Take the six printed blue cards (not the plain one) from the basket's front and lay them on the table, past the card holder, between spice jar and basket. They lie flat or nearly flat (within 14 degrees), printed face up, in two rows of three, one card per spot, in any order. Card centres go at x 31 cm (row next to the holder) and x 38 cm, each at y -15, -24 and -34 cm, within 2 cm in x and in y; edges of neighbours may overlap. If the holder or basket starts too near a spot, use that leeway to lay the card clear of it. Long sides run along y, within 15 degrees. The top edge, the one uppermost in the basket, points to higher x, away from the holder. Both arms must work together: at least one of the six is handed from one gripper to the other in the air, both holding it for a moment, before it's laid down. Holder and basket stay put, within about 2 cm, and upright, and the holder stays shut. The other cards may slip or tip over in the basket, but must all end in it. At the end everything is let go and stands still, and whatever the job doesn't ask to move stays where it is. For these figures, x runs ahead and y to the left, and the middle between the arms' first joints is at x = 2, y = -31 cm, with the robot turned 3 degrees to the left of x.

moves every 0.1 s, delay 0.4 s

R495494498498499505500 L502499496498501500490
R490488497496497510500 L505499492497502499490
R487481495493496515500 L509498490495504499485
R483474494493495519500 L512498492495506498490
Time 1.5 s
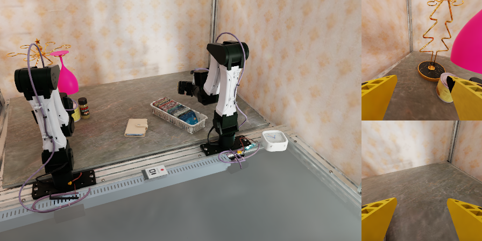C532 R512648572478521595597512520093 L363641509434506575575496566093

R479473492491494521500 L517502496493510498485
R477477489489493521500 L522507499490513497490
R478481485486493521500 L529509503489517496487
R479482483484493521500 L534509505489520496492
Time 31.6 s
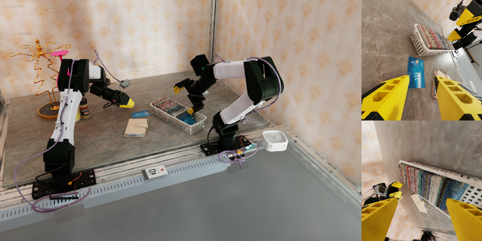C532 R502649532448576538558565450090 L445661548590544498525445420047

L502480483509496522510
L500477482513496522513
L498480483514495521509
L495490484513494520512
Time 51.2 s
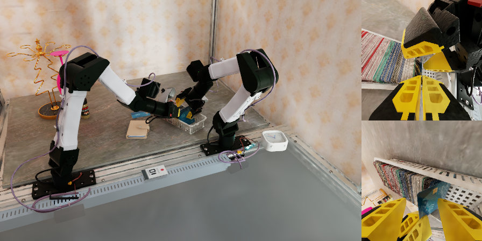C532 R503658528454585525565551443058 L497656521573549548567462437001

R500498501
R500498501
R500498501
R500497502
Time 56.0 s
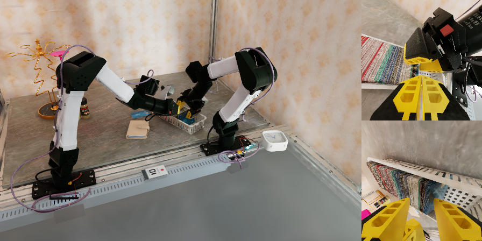C532 R503660527457587523566548442044 L497652520574548547566461435000

R504504495497500498500 L498507504
R504504495497500499500 L498506504
R503503496 L498506504
R503503497 L498506504
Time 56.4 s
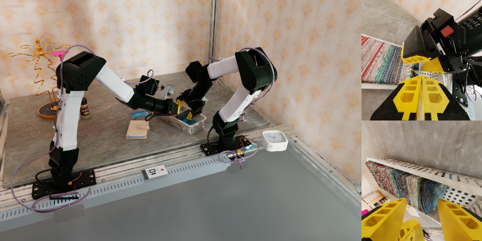C532 R503660527457587522566547442055 L497652520574548547566461435000

R502503496 L498506504
R502503496 L498506504
R502503496 L499506503
R502503496 L499506502
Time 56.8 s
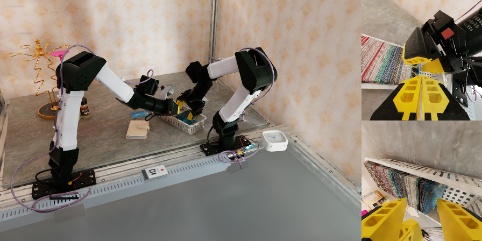C532 R504660526457588521567546442055 L497652520574548547566461436000

R502503496 L499506501
R502502497 L499505501
R501502497 L499505501
R501502498 L499505501
R500501498 L499505501
R500501498 L499505501
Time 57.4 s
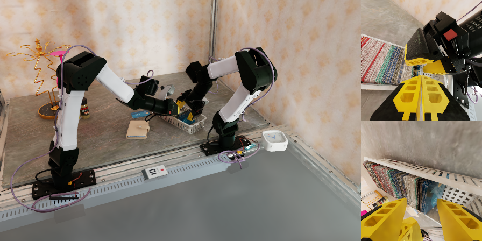C532 R504660526458588521567546441055 L497653521574547548566461436000

R500501498 L499505501
L499505501
L499504500
L499502500
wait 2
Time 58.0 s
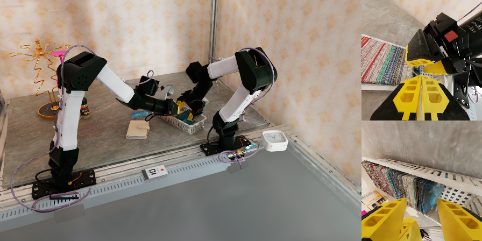C532 R504660526458588520567545441055 L497653521574548548566462436000

hold
R499501502501500500509 L500501499499500500514
R497502505501500500509 L500501499499500500514
R496503507502500500513 L500500500499500500524
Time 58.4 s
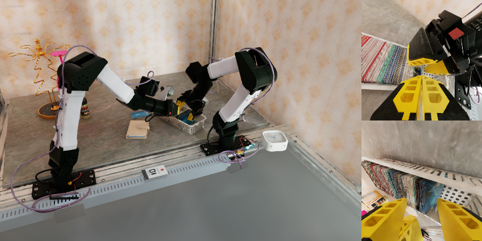C532 R504660526458588520567545441055 L497654521573548548567462436000

R495503508502500500509 L500500499499500500513
R494501510503500501514 L500500500499500500507
R493500512504500502510
R492500513505500502514
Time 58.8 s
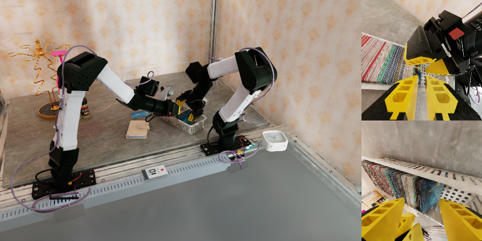C532 R504661525458589519567545441066 L496654521573548548567462436016

R491500513505500502509
R493499511504500502505
R495499509504500502500
R496498508504500502500
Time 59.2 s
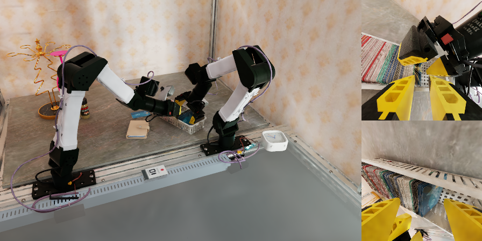C532 R504662526459589518568543440083 L496654521573548548567462436025

R495497507504500502500
R495498507503500502500
R495498507503500502500
R495498507503500502500
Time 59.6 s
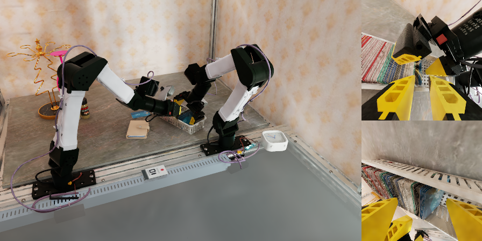C532 R503663526459589518568543440090 L496654521573548548567462436025

R495498507503500502500
R495498507504500502500
R496498506503500501500
R497498504
R498499503
R499499503
R499499504
R499499503
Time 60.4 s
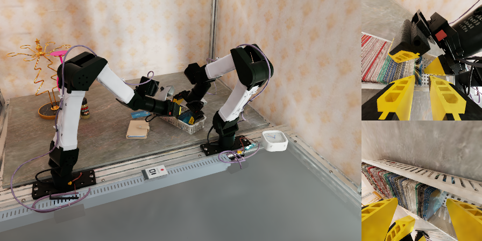C532 R503662528458589520567545441090 L496654521573548548567462436025

R498499503
R498499503
R499499503
R499499504
R499499503
R498499503
R498499503
R499498503
R499498504
R499499504
R498499503
R498499503
R498498503
R499498504
R499498504
R499498503
R498498503
R498498503
R498498503
R499498503
R499498503
R499498504
R498498503
R498498503
R498498503
R499498504
R499498504
R499498504
R499498503
R499498503
R499498503
R499499503
R499499503
R499499503
R500499502
R500499502
R500499502
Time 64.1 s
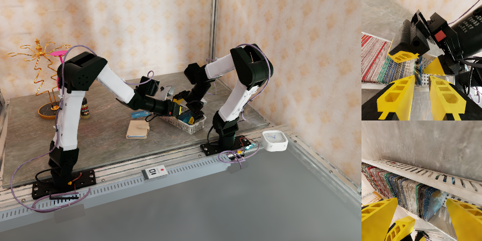C532 R503663528458589520567545441090 L496654521573548548567462436025

R500499501501500500476 L500502499
R500498500501500500476 L500504499
R499494501502500502483 L500505499499500501493
R498490503504500503500 L500506499499500501493
R498488503505500504493 L500506499499500501494
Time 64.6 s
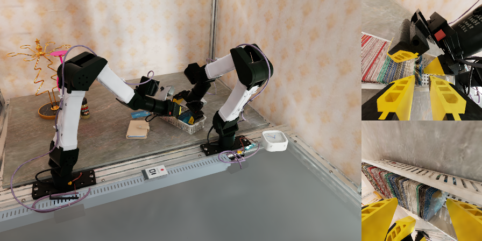C532 R502662528458588520567545441085 L496654521573548548567462436025

R496486504506500504495 L500506499
R496485504507500504493 L500505499
R496486505507500504495 L500504499
R496486505507500504492 L500503499
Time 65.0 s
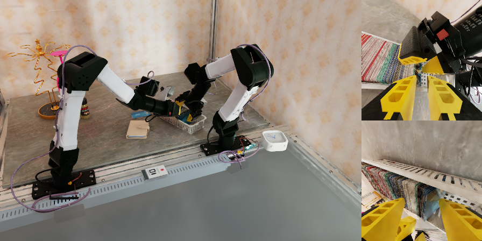C532 R503662527458588520567545441063 L496654521573549548567462437019

R496486506507500504494 L500503499
R496486506507500504491 L500503499
R496486506507500505494 L500503499
R496490506505500504495 L500502499
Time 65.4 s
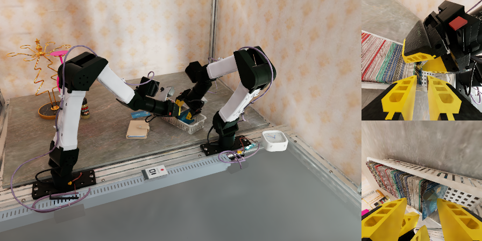C532 R503660528456587523566548443054 L496655521573549548567462437018

R496494506504500503500
R496495505503500502500 L500501499500500500482
R496495505503500502500 L500500499500500500482
R496495505503500502500 L501500499500501500495
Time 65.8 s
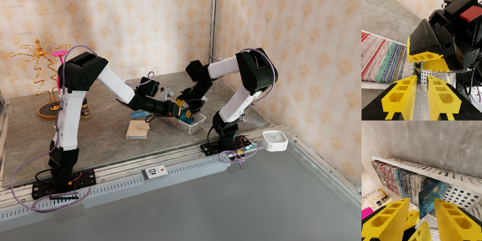C532 R503658528455586524566551444045 L496655521573549548567462437018

R496495506503500502500
R496495505503500502500
R496495505503500502500
R496495505503500502500
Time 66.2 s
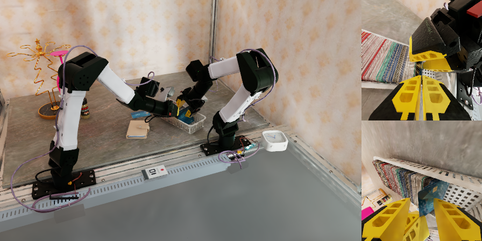C532 R503658528455586525565551444043 L496655522572550548568462437002

R496495506503500502500
R496495506503500502500
R496495506503500502500
R496495505503500502500
R498497503502500501500
R499498501501500501500
R501500499500500500500
R501501498
R502501496498500499511
R503503495498500498511
R503502495498500498507
R503502495
R503502495
R503502495
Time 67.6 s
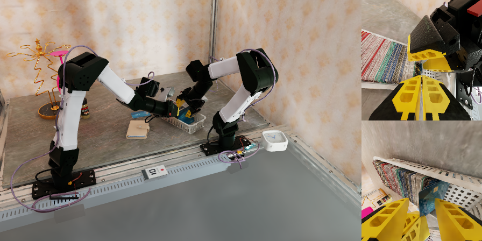C532 R503658528455586525565551444050 L496655521573549548567462437002

R503502495
R503502495
R503502495
R504502496
R503502497
R503501498
R503501499
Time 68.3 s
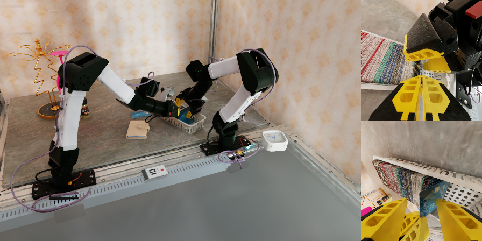C532 R502658527455586524566551444054 L497655521573549547567461436001

R503501499
R502501499
R503501499
R503501499
R503501499
R503501499
R503501499
R502501499
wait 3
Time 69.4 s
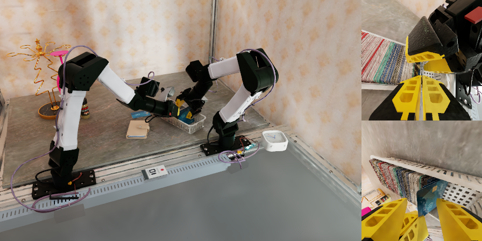C532 R503658527455586523566549444054 L497655521573549547567461436001

L500500499500500500514
L500500499500500500512
R498500503501500501509 L501492500501500499523
R496501506501500501509 L500485500502500498514
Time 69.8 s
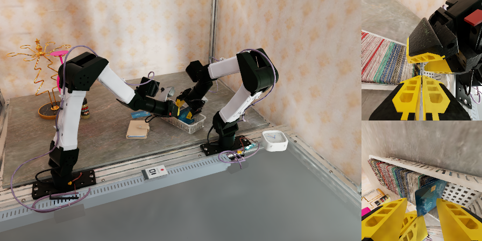C532 R503659526456587523566549444054 L497655521573549547567461436001

R495501507501500501505 L500483500503500497508
R495503508501500501510 L500483500503500497500
R494504509501500501510 L500483500503500497500
R493503511502500502514 L501483500503500497500
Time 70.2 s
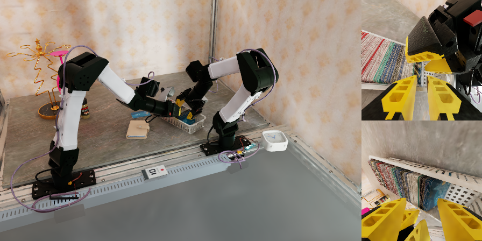C532 R503659526456587523567549443060 L497655521573549547567461436022

R492504512502500502510 L500484500503500498500
R492503512502500502514 L500488500
R492504512502500502510 L500494500
R493501511503500502505 L500497500500500499500
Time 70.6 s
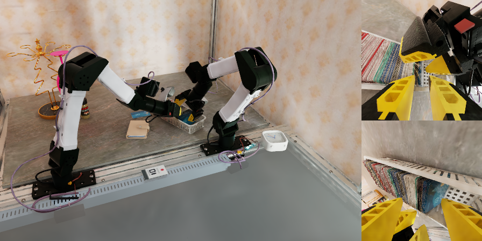C532 R503660526457588521567546442074 L497655521573549547567461436026

R494499510503500502500 L500498500
R496499507
R498500504501500501500 L500498500
R498500504
